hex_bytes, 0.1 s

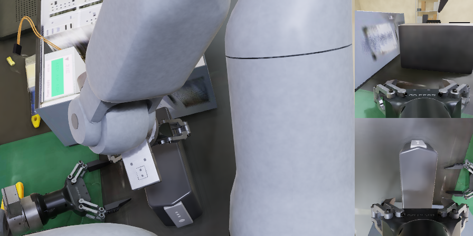R -198 710 379, -9 94 33, -97 0 -26, 101. L -310 852 386, 85 31 42, 44 0 -90, 102. Camera 865, -18 84 52, 98 21 0

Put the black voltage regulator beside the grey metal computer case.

83C7F98DF806805823002800800800800800800000
